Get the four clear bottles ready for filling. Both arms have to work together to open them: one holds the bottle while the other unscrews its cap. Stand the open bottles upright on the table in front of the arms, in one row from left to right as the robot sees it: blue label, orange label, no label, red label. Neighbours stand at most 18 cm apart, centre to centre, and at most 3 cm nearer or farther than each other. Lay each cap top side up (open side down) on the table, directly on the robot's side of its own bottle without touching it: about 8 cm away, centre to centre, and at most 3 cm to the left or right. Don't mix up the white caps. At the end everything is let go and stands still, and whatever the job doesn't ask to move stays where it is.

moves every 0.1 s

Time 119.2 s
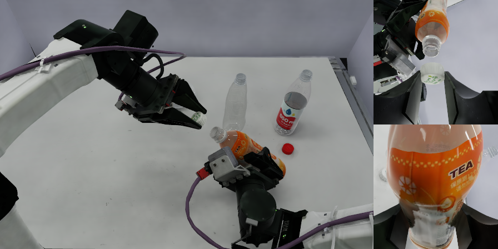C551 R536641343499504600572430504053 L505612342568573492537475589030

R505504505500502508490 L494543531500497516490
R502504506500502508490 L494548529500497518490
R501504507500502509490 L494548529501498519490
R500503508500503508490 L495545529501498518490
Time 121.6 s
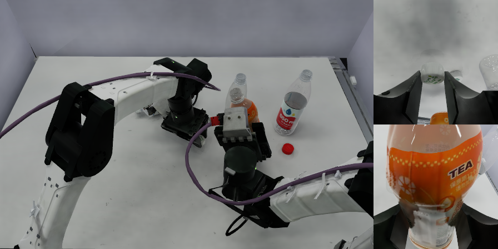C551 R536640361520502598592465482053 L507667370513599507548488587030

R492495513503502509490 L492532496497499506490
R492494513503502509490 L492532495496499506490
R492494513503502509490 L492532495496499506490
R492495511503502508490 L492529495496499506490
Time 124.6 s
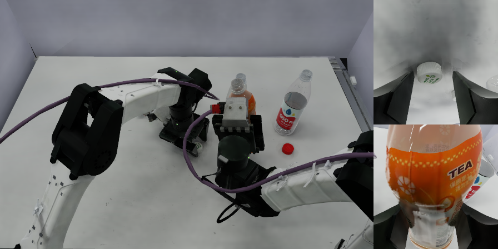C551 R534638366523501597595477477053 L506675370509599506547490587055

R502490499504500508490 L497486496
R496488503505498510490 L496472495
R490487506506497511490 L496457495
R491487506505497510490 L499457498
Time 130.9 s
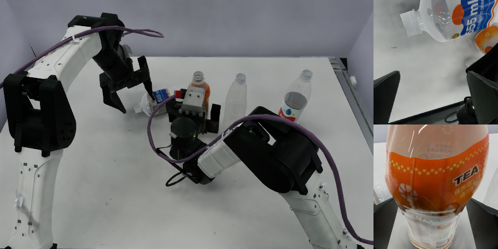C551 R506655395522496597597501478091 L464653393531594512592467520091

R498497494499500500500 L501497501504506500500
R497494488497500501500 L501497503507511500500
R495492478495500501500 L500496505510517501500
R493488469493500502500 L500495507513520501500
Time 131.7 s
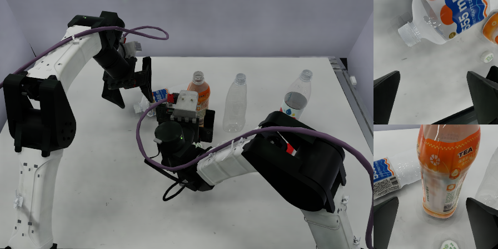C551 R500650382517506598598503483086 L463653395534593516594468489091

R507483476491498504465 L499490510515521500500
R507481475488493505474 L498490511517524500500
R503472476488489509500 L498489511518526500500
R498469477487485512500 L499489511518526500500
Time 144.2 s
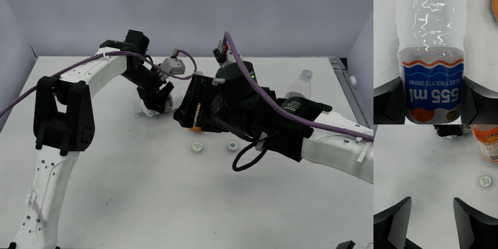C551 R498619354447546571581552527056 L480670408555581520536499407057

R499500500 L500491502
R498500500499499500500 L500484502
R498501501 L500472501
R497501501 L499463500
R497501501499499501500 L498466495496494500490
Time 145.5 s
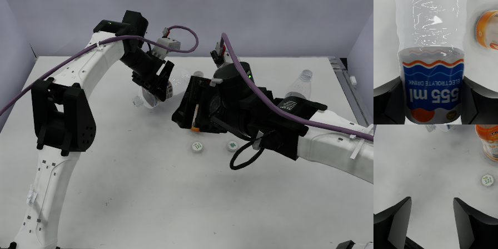C551 R497621354446548569581553527056 L478655405547585524569482430057

R493495503500499503500 L500461485494472496490
R493494503500499503500 L501464488495471496490
R493493503500498503500 L501469490495471496490
R493494503499498503500 L500474489495470496490
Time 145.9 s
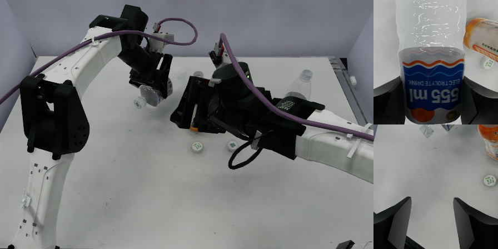C551 R496621354445548569580554527056 L479650401542587527584475452057

R493494504499498503500 L500475488495470496490
R492493504499499503500 L499474488496470496490
R492491504500499503500 L500471490498471495490
R492489504501498503500 L499471489498471495490
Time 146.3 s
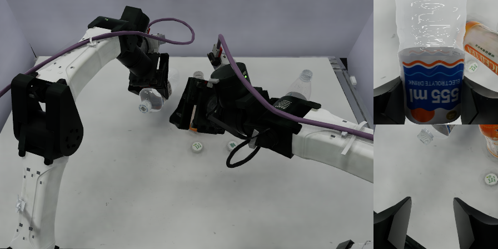C551 R496623355444549567580554526056 L479648396535589529593470478056

R492488503501498504500 L499472488498471495490
R492488504501498504500 L499473488498470495490
R492488504501498504500 L499475487498470496490
R491489504500499503500 L498477486498470496490
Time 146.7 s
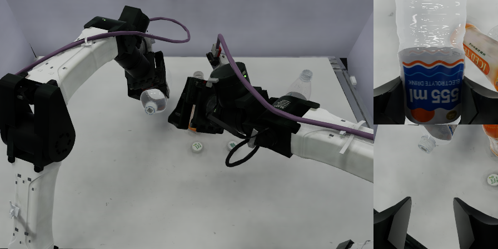C551 R495623355443549566579555527056 L479645392529590531594468506056

R491488504500499503500 L498478485498470495490
R491488504500499503500 L497480484498469495490
R492489503500498503500 L496481484498469495490
R492490502500498503500 L496482485499469495490
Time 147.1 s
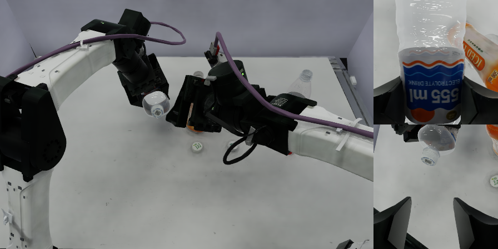C551 R493622355442549566578556527056 L479643386523592532588466533056

R492491503500498503500 L495484485499469495490
R492490504500498503500 L494486485499470495490
R492489504500498504500 L493487486499470495490
R492489505501498504500 L493487488499471496490
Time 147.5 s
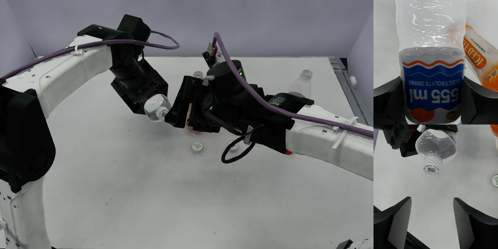C551 R493623355441549564578557527056 L478643381518593532575466557056

R492489505501499504500 L492488489499473496490
R493489504501499503500 L493489492501479497490
R493490504 L491491490500481498490
R493490505 L491491491500482499490
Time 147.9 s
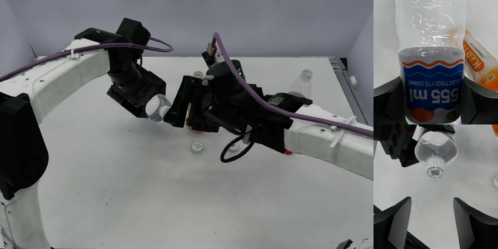C551 R492623356441549564577558527056 L477642378515593532561466572056

R493490505 L491490491500483499490
R493491505500499503500 L492491492501488500490
R493491506500499503500 L492492492501492501490
R493490506500499503500 L492493493501496502490
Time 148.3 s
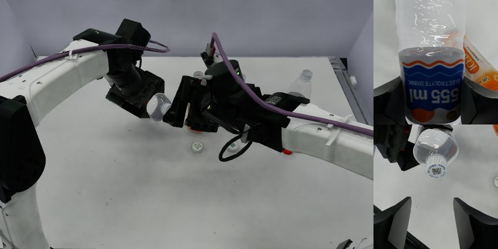C551 R492624356441550563577558527056 L477641378513593533552465578056

R493491507501499503500 L492493493501497502490
R493490505501499503500 L492494493501498502490
R494489505501499503500 L492493493502499502490
R495489504501499503500 L492494493502499502490
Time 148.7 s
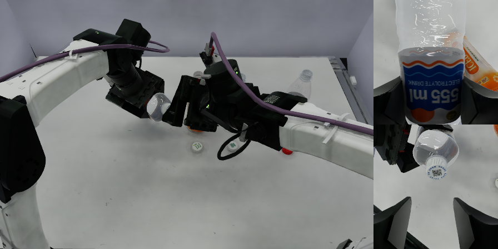C551 R491625357440550563577558527056 L477642378513594533551465579056

R495488504 L492493493502499502490
R495488504 L493492494502499502490
R495488503 L493491495502499502490
R495488503 L493491495502499502490
R495488504 L493491495502499502490
R495488504 L493491495502499502490
R495488504 L493491495502499502490
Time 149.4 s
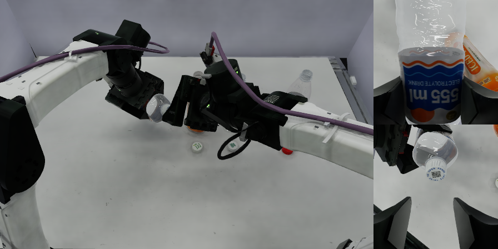C551 R491625357440550563577558527056 L477641377513594533551465579056

R495488504 L494492495502499502490
R495488504 L495495496
R495490503 L497500497
R497495501 L498505498
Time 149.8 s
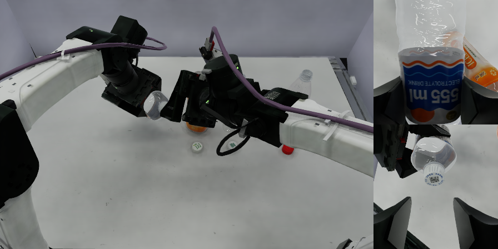C551 R490622358439548563575560528056 L475638377512593536550463578056

L499506498
L499506498
L499506498
L499506498
L499506498
L500505499
L500505499
L500504499
L500504499
R497506505 L500504499
R494511509 L500504499
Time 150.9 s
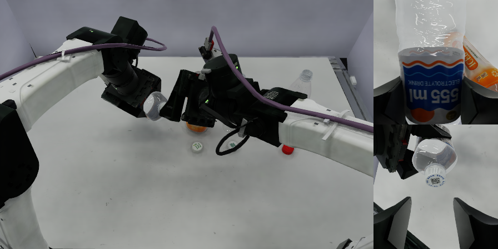C551 R489622358439548563575560528056 L475639376511593535551464579056

R493513512 L500504499
R493511512 L500504499
R493505511 L500503500
R493500510 L500502500
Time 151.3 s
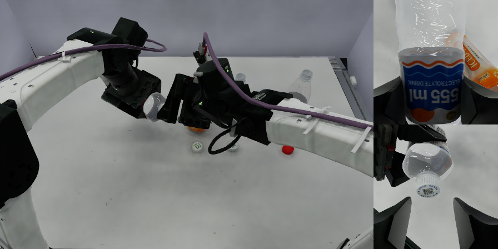C551 R487628361439549562576559527056 L475639376511593535551465579056

R493498509
R494498508
R494499508
R494500508
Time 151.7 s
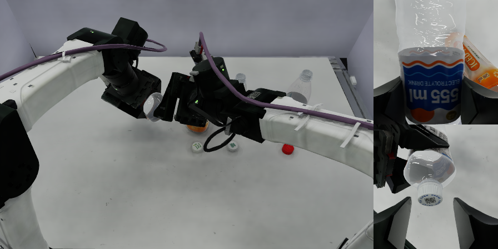C551 R485628363439549563575560527056 L475639376511593535551465579056

R496499506
R498498504
R499497503
R499496502
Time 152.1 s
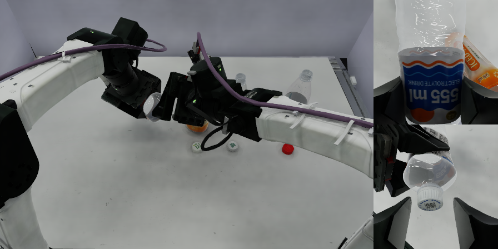C551 R484629364439548563575560527056 L475639376511593535551465579056

R500496502
R500497502
R500497502
R500497502
R500497502
R500498502
R500498502
R500498501
hold
R501498501
hold
hold
R500498501
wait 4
R501499500501500500482
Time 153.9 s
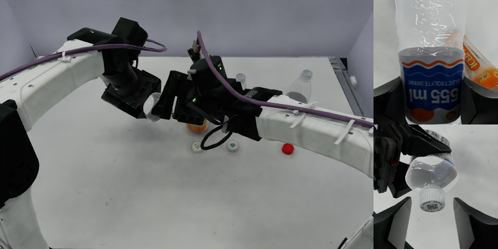C551 R484628364439548563575560527054 L475639376511593535551465579056

R502500500501500499482
R502500500500500499460
R502500499500500499460
R502500499500500499468
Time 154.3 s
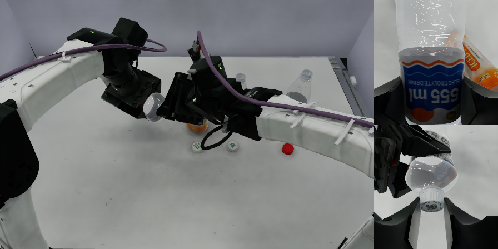C551 R484628364439548563575560527029 L475639376511593535551465579056

R501500499501500500471
R501500499501500500471
R501500499501500500471
R501500499515489484490
R501500499529478469490
R501500499543467456490
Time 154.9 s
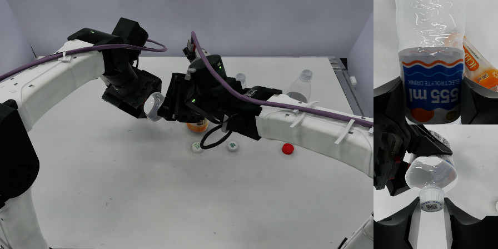C551 R484628365438547563578547541029 L475639376511593535550464579056

R502500500550462447490
R502500499554459443490 L500501499
R502500500555459441490
R502500500556459441490 L499501501
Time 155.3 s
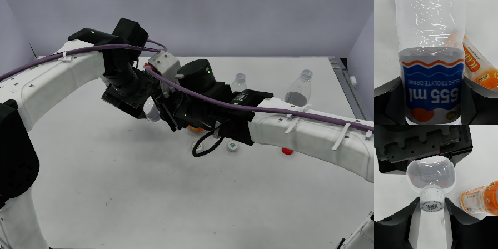C551 R484629363437548561562482577029 L475639376510593535550465579056

R502499501556459441490 L499502502
R502500501556458441490 L498502503
R502499501556458442490 L499503503
R505496498547465453490 L499502503
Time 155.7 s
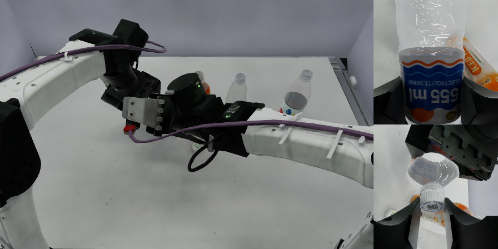C551 R485631363438551560505427568029 L474641377509594534550466580056

R508492494538473463490 L501499501
R512487489530480472490 L503497500501502498490
R514485487524485478490 L503496500501502498490
R514486487519489483490 L503496500501502498490
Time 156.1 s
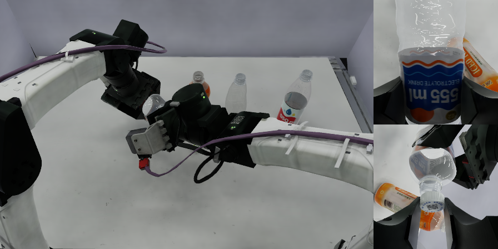C551 R487629362438550560472414543029 L474641377509594534551467579056

R512489487512493489490 L503496500501502498490
R511495487507496492490 L503496500501502498490
R511498487504498495490 L503496500501501497490
R511500487502499496490 L503496500501501497490
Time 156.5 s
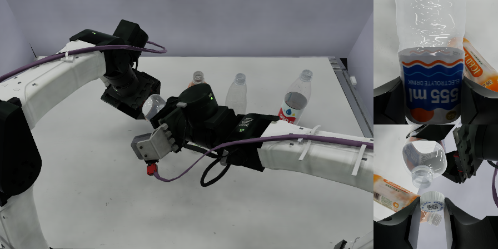C551 R489626361438548561465413534029 L474641377509594534551467579056

R511502487501500496490 L503496500501501497490
R510502487500500496490 L503496500
R509505488499500496490 L503496501
R509508489499500496490 L503496501
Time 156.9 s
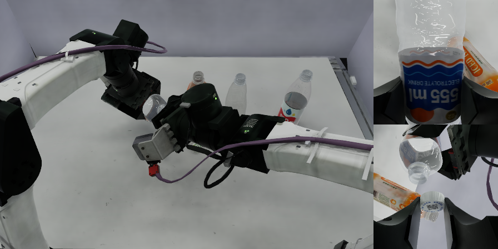C551 R489623360437547562466412532029 L474641377509594534551467579056

R509510490499500496490 L502496501
R508511490498500495490 L502496501
R507509491499500496490 L502496501
R507507491499500496490 L501496501
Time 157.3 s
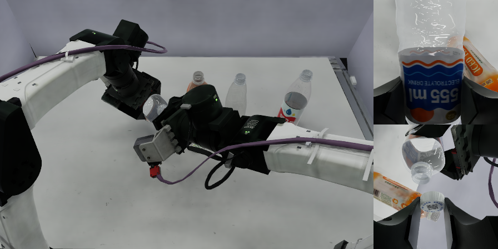C551 R490624360437548562465412533029 L474641377510594533551467579056

R507507491499500496490 L501496501
R507507491499500496490 L501496501
R507507491499500496490 L501496501
R507507491499500496490 L501496501
R506506492499500497490 L501496501
R505506495 L501496502
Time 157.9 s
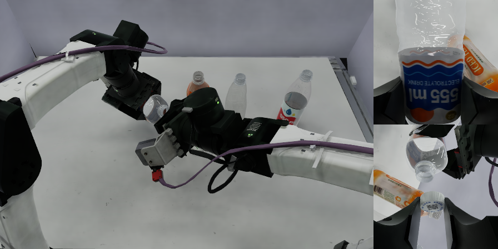C551 R491625358438549561463413533029 L475641377510594533551466579056

R503505498 L500496502
R502504500 L500495502
R501503500 L499496501
R501502500 L499496501
R501502500 L499496501
R501502500 L499496501
R501502500 L499496501
R501502500 L499496501
R501502500 L499496501
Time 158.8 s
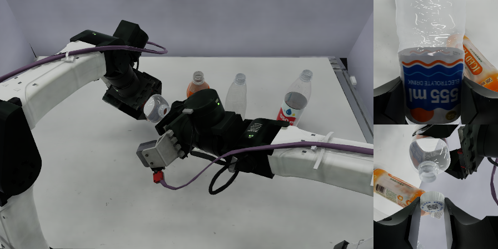C551 R492626357439550561463413533029 L475641377511594533551466579056

L499496501
L499496500
L499496500
L499496500
R495505500497499496490 L497497508501498497490
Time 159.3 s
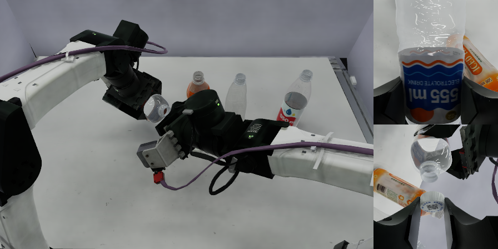C551 R492626357439550561462414534029 L475641377511594534551466579056

R490509499495498492490 L495498515500497495490
R483515499491496488490 L493499522499495492490
R477518501490494485490 L494500527499495490490
R476525502487493481490 L497500530498495488490
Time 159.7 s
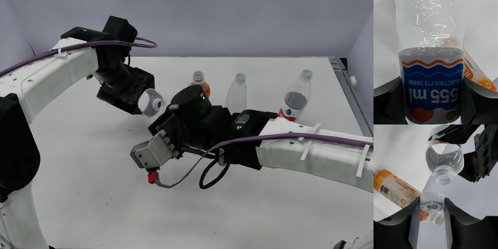C551 R488629358443560557453420537029 L471641382515593534545463581056

R478533500485492478490 L499501530497495486490
R480538501483492477490 L499499528497495484490
R483542501482491476490 L498497526497494483490
R487546504481491476490 L498494524496494482490
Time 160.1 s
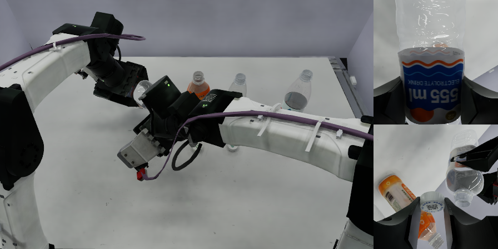C551 R482637360454576546437436543029 L468641388525591532536461585056

R491548506481491476490 L499493523496494481490
R495550508481492477490 L500492520496495481490
R499551510481492478490 L500493516495495481490
R503552510481493480490 L501492514494496481490
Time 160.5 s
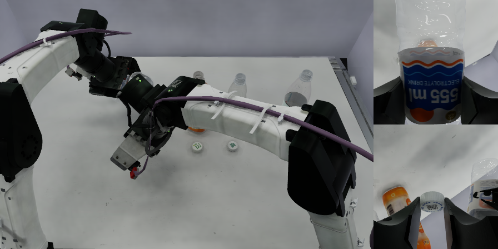C551 R477648364468589532423456546029 L465639393536588531525459588056

R505552509482494481490 L502491514494496481490
R507551506483494484490 L503491511494496481490
R508548503485495486490 L504492508492496481490
R509537499487496490490 L505494505493497485490
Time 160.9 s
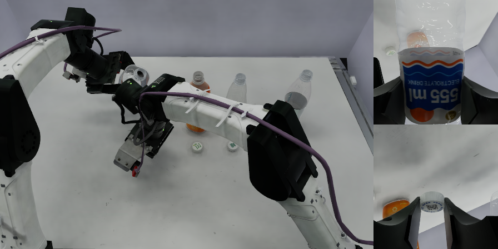C551 R478661367481596521415473546029 L463637396547583530515459590056

R508531498490498494490 L506494505493497486490
R506527497493498497490 L507495503493497487490
R504525497494499499490 L506495503493497487490
R504527498494499499490 L505496504494498489490
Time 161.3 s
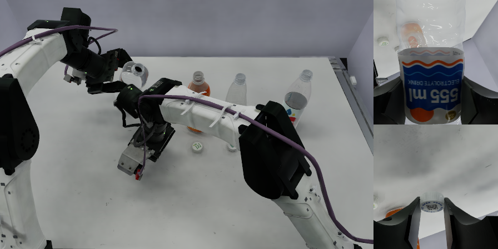C551 R479666367484597517414478546029 L463635396554579529509461592056

R503525498495500499490 L505497504493498489490
R502523500495500500490 L505497505493498489490
R503525499495500499490 L505497504492498488490
R503525499495500499490 L505497503493498489490
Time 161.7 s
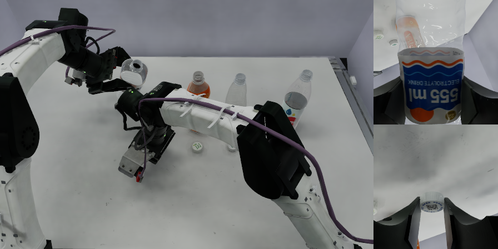C551 R479668367484597517414477545029 L464635397558576528505462593056

R504525499495500499490 L505497502491498488490
R504526498495500499490 L506497502490497487490
R504525498494500499490 L507499503489497486490
R504523499495500499490 L507500502489497486490
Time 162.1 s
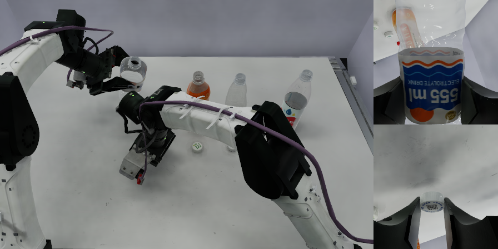C551 R479671367483597517414477545029 L464634398564572526499467594056

R503520499495500499490 L506500502491498489490
R504519499495500499490 L505500502493499491490
R505518498494500498490 L505500502494500493490
R505518498494500498490 L504501502495500495490
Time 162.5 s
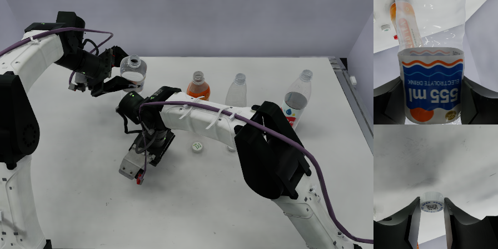C551 R478671367483597518414476545029 L464634398567570524497470595056

R505518497494500498490 L504501502495500495490
R505518498494500498490 L503500501495500496490
R505517498494500498490 L503500501496500496490
R505517498494500498490 L504500501496500496490
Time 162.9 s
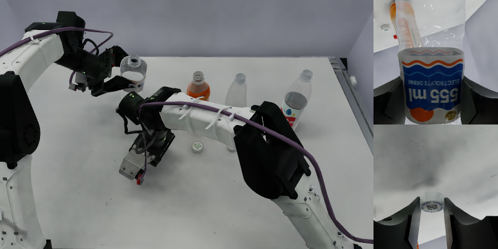C551 R478672367483597518414477545029 L464634398567570524497470595056

R505517498494500498490 L504501501496500496490
R505516498495500498490 L503501501496500496490
R505515498495500498490 L503501501496500496490
R505514498495500499490 L503501501496500496490
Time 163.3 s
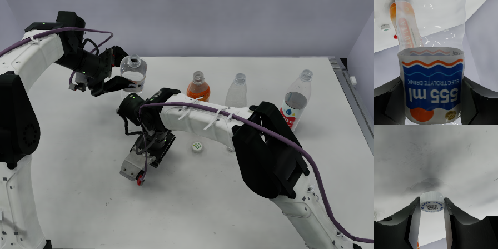C551 R479673367484597517414478546029 L464634398567570524497470595056

R504510498496500499490 L504501501496500496490
R503509498496500499490 L504501501496500496490
R503509498496500499490 L503501501496500496490
R504509498496500499490 L503500501496500496490
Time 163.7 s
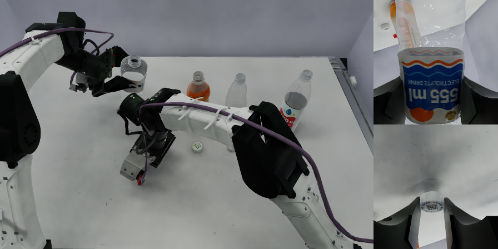C551 R479673367484597516414478546029 L465634398568569523497471596056

R503509498496500499490 L503500501496499497490
R504509498496500499490 L502500501496499497490
R504509498496500499490 L502501500497499497490
R504509498496500499490 L502501500497500497490
